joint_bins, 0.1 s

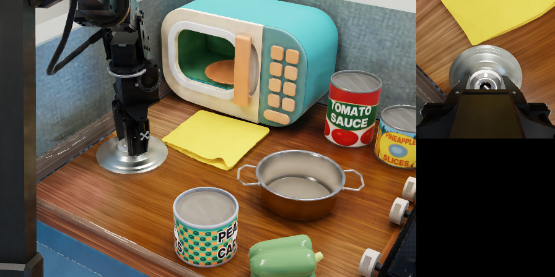R joints 30 24 5 -1 59 62, 322 188 26, 2 2 -100, -52 -86 -3, 35. Camera -135 -243 402, 70 49 -52, 57 -82 0

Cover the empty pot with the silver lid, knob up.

127 125 125 128 134 127 0
